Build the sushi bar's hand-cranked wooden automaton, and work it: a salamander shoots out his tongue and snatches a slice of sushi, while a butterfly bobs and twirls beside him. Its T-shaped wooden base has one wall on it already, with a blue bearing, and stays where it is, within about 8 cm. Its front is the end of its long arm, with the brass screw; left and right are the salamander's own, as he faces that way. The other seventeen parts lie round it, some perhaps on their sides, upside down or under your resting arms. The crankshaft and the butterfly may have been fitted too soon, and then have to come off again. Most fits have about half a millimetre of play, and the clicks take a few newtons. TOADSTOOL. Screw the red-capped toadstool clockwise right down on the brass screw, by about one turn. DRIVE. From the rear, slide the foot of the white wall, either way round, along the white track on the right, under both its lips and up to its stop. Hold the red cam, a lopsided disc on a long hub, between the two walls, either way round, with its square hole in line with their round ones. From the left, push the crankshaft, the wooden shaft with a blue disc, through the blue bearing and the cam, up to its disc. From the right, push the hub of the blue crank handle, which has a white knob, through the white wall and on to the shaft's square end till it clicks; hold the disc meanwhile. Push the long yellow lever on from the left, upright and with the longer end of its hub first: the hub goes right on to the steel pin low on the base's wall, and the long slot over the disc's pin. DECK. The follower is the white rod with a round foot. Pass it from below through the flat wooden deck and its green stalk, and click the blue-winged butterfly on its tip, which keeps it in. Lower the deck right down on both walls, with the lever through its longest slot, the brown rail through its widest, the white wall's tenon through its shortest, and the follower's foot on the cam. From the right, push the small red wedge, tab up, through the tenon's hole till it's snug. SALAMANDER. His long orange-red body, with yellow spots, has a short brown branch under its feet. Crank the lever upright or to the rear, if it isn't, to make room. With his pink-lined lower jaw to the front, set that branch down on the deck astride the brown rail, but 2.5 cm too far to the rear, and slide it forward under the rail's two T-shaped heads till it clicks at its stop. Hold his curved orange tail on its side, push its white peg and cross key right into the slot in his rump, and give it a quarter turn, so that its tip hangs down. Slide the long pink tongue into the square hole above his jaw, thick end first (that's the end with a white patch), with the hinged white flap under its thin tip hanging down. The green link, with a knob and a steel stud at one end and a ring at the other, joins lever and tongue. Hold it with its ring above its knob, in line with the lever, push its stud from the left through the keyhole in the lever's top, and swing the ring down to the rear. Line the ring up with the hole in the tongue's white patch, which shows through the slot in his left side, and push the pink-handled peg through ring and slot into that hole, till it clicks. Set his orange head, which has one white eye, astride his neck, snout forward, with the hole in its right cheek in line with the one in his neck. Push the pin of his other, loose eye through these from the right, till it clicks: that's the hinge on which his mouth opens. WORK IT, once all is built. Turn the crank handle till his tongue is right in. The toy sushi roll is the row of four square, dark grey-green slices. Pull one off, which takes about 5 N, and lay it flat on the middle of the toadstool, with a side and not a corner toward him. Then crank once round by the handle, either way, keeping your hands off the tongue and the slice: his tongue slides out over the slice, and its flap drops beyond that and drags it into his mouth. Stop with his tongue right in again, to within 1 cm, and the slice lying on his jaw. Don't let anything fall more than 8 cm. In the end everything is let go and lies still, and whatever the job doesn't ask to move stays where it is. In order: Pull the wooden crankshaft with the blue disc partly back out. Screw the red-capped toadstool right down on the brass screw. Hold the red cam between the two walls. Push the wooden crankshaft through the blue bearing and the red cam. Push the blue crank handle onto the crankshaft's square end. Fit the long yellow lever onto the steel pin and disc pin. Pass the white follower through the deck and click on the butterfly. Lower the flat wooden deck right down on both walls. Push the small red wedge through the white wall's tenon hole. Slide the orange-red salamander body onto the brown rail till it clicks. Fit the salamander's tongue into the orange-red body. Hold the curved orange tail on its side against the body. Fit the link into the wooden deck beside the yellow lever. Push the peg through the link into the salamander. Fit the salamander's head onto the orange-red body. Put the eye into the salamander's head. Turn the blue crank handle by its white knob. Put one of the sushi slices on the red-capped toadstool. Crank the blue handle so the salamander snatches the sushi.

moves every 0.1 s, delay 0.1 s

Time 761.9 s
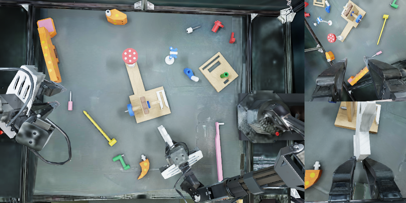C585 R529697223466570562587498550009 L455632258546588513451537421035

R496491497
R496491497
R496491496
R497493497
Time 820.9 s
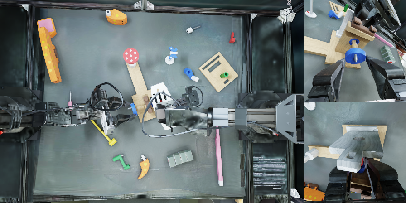C585 R518693260492597523533524409017 L497693251594533513529449419043

hold
L499501499
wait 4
R501500500500501499516
R500499500500501500516
R500500500500500500513
hold
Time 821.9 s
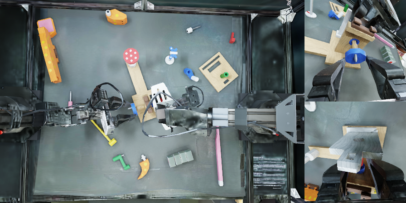C585 R518693260493597523533524409032 L497693251594533513529449419043

hold
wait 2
R500489497
R501478494
R501469493
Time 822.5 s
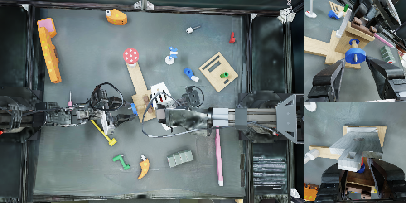C585 R519691260493597523532524408033 L497693251594533513529449419043

R501466491
R501477492
R499488495
R499495498
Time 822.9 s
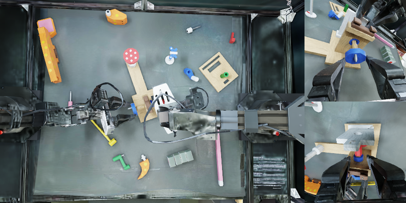C585 R519683258493597523532524408033 L497693251594533513529449419043

R499497498
R499497498
R499497498
R499497498
hold
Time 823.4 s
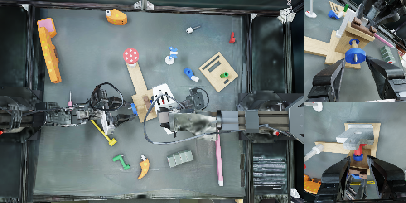C585 R519683257493597523532524408033 L497693251594533513529449419043

hold
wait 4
L501500501503500500490
L503500502506499501490
L505501502508499502490
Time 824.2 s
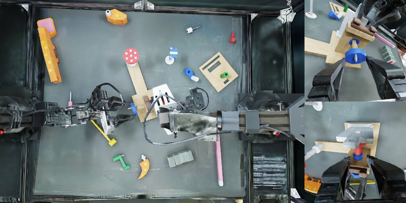C585 R519682257492597523532524409033 L497693251593533514529452417043

L507501502508499502490
L508501502508499502490
L509500502507499502490
L509500502507499502490
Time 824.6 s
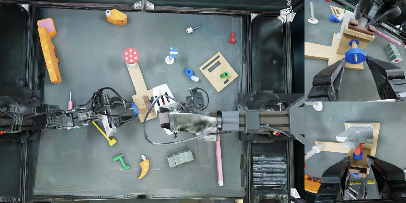C585 R519682257492597523532524409033 L499693252592534518531463413043

L508501502508499503490
L508501502508499503490
L509501503507499502490
L509501503507499502490
